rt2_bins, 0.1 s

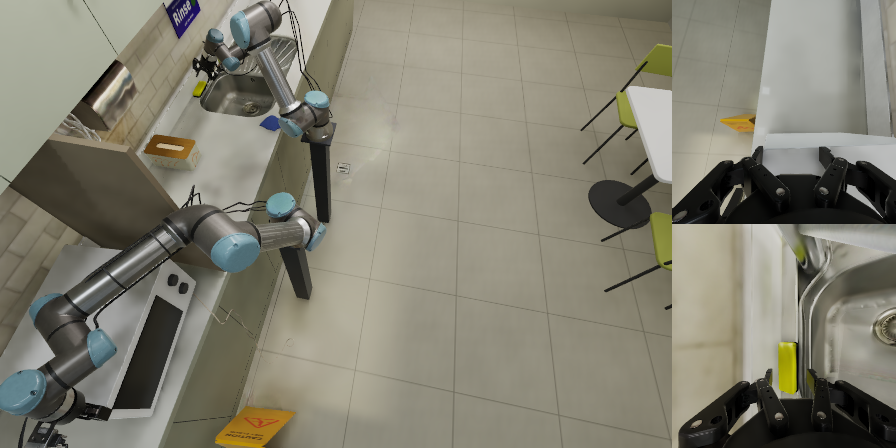R 714 -497 82, 53 1 -85, -85 -1 -53, 58. L 294 1086 281, 14 18 -97, 98 9 16, 88. Camera -353 928 1293, 10 -47 -87, -98 -21 0

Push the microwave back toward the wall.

0 128 128 128 128 128 128 86 125 128 130 128 128 128 0
